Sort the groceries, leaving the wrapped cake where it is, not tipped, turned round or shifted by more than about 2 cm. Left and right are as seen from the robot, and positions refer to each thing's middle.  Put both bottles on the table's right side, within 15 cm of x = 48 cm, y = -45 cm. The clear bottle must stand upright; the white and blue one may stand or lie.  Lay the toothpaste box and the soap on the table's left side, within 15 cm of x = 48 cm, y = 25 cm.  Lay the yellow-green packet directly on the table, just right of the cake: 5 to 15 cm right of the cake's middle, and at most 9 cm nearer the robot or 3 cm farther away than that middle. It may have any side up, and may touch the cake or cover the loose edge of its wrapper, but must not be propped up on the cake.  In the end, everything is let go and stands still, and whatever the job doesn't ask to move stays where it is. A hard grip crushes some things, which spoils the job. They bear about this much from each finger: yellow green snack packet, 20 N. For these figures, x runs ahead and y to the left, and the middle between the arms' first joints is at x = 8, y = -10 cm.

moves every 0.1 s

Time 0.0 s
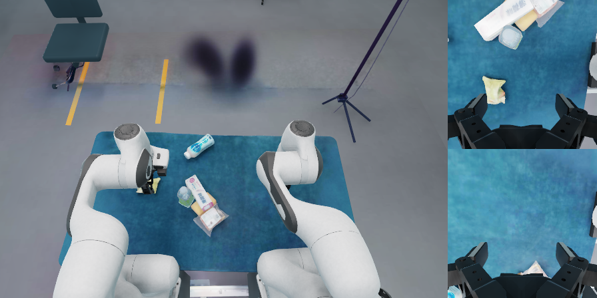C561 R550743353501600500506500400085e557657234 L430742347500600499500499400085e431657229

R494501500500500500477 L495500495
R487503501500500500477 L491500491
R475506501500500500480 L482500481
R469508502500500500490 L477500476
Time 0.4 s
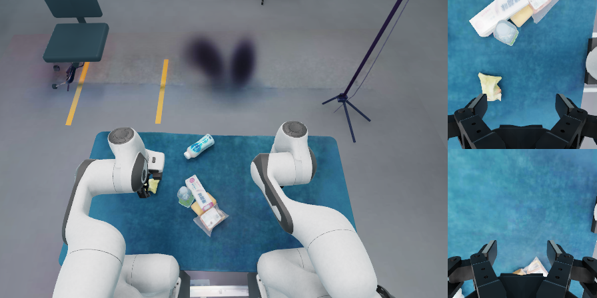C561 R543744353501600501507501400062e557657235 L425742342500600499500499400085e431660225

R466509502 L475500473
R466508502 L475500475
R467508502 L476500476
R467508503 L476500476
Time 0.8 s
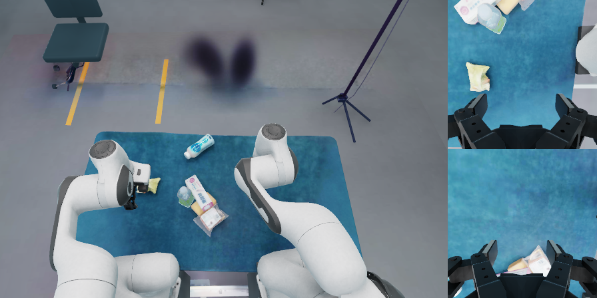C561 R529747353501600501507501400062e556655239 L415742332500600499500499400085e433667214

R467508503 L479500477
R466508503 L481501479
R466507502 L484501483
R467507502 L485501485
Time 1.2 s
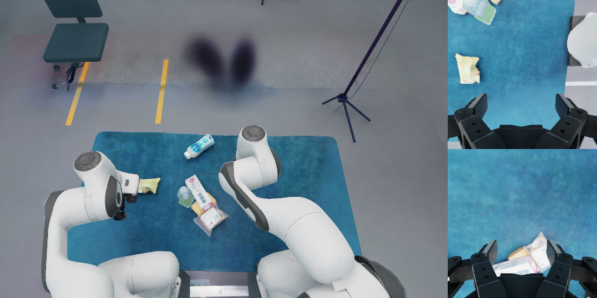C561 R515751353501600501507501400062e555653245 L408742324500600499500499400085e436673208

R467508502 L487500487
R466508503 L488500488
R466508503 L490500490
R467507503 L491500491
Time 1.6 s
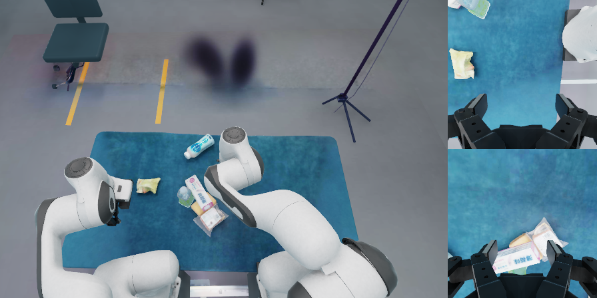C561 R501754354501600501507501400062e552651253 L404742319500600499500499400085e438676205

R467508502 L493500492
R466508502 L493500492
R466508502 L495501494
R467508503 L495501495
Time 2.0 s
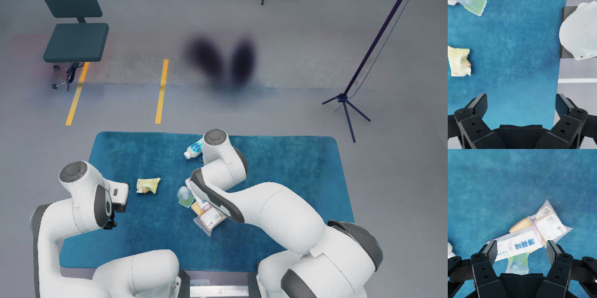C561 R487757354500600501507501400062e548650261 L402742317500600499500499400085e439678204

R468508503 L497500498
R467508503 L499500499
R467507503
R467507503
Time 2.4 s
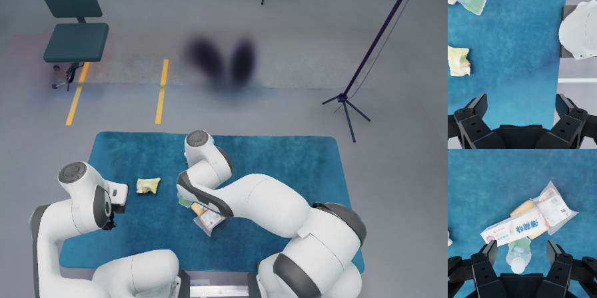C561 R473760354500600501507501400062e544649271 L401742316500600499500499400085e439678203

R467508503
R467508503 Le494502498
R470509503 Le494502498
R473509503
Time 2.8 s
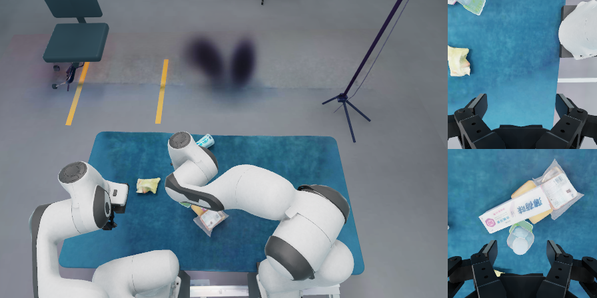C561 R460764355500600500507500400062e540651281 L401742316500600499500499400085e438679203

R478511503
R481512502
R487513502
R490512502
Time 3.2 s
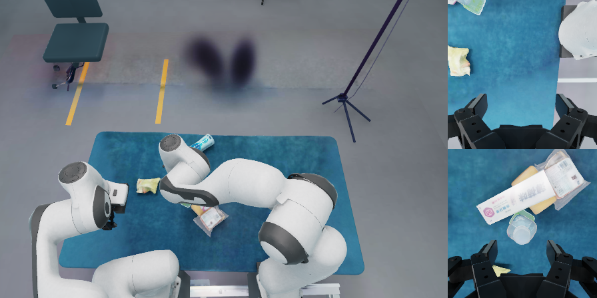C561 R453768355501600500507500400062e537653288 L401742316500600499500499400085e438679203

R494508501
R496507501
R497508501
R497508501
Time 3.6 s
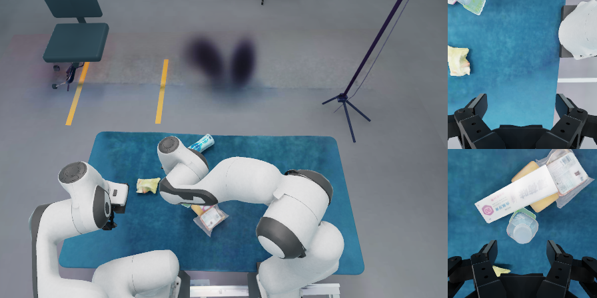C561 R452772355501600500507500400062e536654291 L401742316500600499500499400085e438679203

R498508501
R499506501
R499506501
R499507501
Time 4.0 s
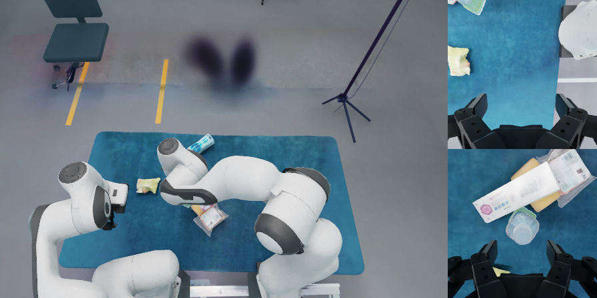C561 R451774355501600500507500400062e535654293 L401742316500600499500499400085e438679203

R500507501 Le494501498
R500505501 Le494501498
R500502501
hold
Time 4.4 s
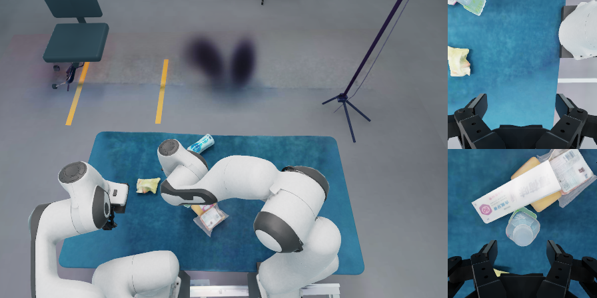C561 R451775355501600500507500400062e535655294 L401742316500600499500499400085e436679202

hold
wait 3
R501505499
R501510499
R502517499
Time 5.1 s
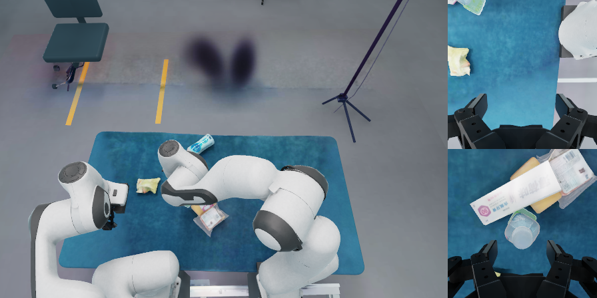C561 R452778355501600500507500400062e534655295 L401742316500600499500499400085e437679202

R502520500
R501517501
R499512501
R499505501500500501460
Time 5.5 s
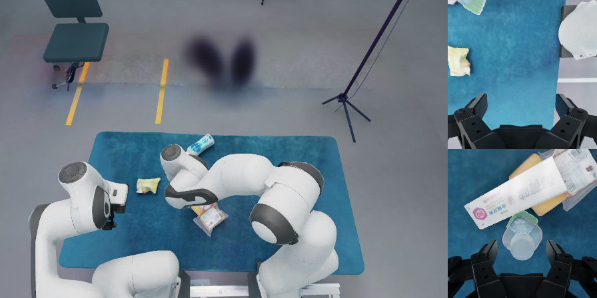C561 R452784355501600500507500400061e533657298 L401742316500600499500499400085e437679202

R499502500500500501460
R500501500500500501460
R500501499500500500460
R500501500500500500460
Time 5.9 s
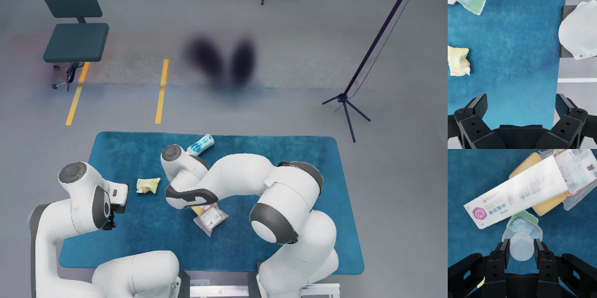C561 R452784355500600500507500400030e533657299 L401742316500600499500499400085e437679202

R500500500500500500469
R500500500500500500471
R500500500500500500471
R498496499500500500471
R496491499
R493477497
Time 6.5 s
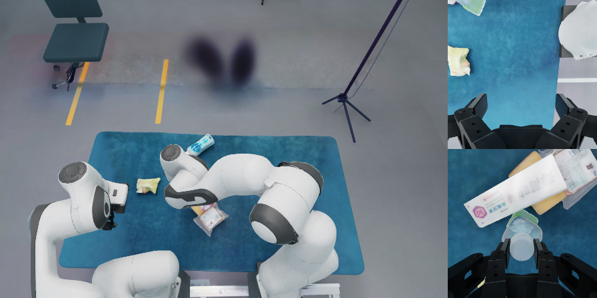C561 R451783355500600500506500400029e533656297 L401742316500600499500499400085e437679202

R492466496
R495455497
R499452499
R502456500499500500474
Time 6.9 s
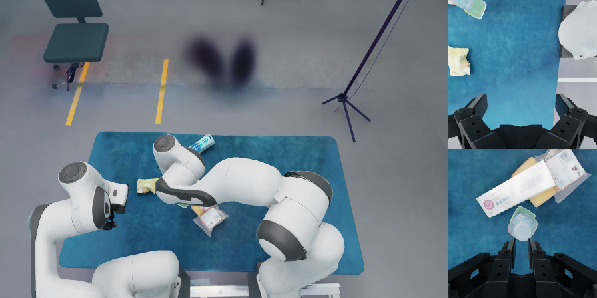C561 R449765354500600501506501400012e536653289 L401742316500600499500499400085e437679202

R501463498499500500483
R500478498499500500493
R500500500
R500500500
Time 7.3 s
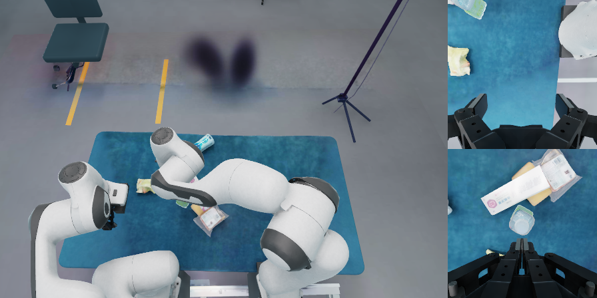C561 R449758354500600500506500400001e538652285 L401742316500600499500499400085e437679202

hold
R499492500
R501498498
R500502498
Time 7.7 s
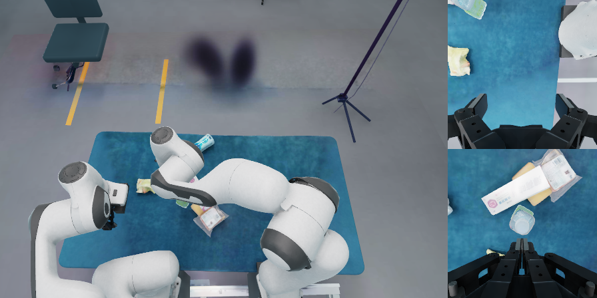C561 R449756354500600500506500400001e538652285 L401742316500600499500499400085e437679202

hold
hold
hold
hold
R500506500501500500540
